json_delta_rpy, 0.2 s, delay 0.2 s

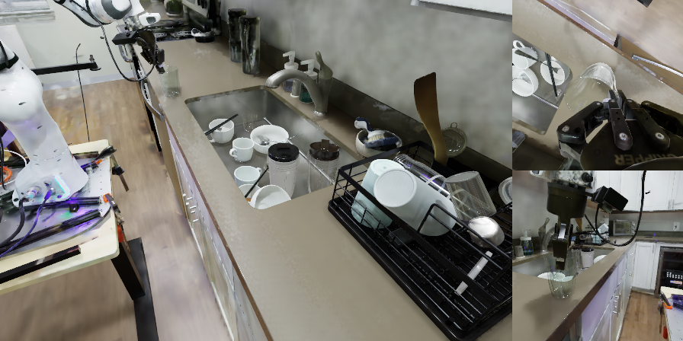R 424 279 103, 25 -8 -97, -50 85 -19, 9. Camera 298 -952 499, 33 71 -62, 91 -42 0

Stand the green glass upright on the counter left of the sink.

{"arm": {"position": {"x": 0.4, "y": 1.1, "z": -0.6}, "rotation": {"roll": 0.2, "pitch": 0.4, "yaw": 0.0}, "grip": 0.42}}
